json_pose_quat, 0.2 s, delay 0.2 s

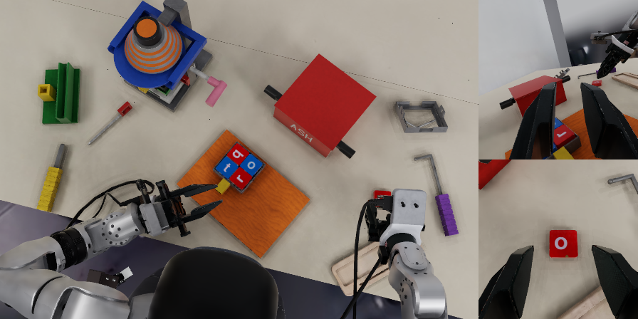R 263 -255 39, 70 11 -71, 15 -99 0, 51. L 205 41 117, 46 -85 25, -82 -51 -26, 21. Camera 85 -28 911, 23 5 -97, 21 -98 0
{"right": {"position": [0.263, -0.255, 0.039], "rotation": [0.031, -0.921, -0.069, -0.382], "gripper": 0.051}, "left": {"position": [0.205, 0.041, 0.117], "rotation": [0.310, 0.477, -0.383, 0.728], "gripper": 0.021}}

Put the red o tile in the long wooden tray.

{"right": {"position": [0.274, -0.257, 0.014], "rotation": [0.029, -0.923, -0.069, -0.378], "gripper": 0.053}, "left": {"rotation": [0.311, 0.476, -0.382, 0.728]}}
